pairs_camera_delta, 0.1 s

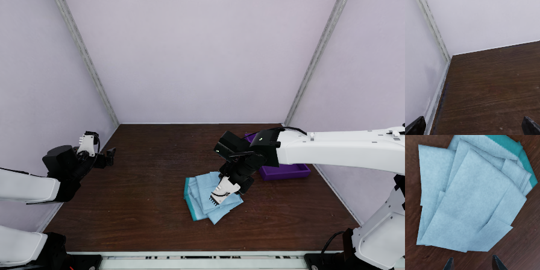R 90 179 525, -21 61 76, -70 -64 32, 36. L -435 60 631, -5 -43 90, 98 14 12, 94. Camera 575, 0 -78 -63

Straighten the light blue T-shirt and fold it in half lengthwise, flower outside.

R: position x=-28 y=+19 z=-12 rotation rx=-4.6 ry=-6.8 rz=-13.9 grip=-1 | L: position x=+0 y=+0 z=+0
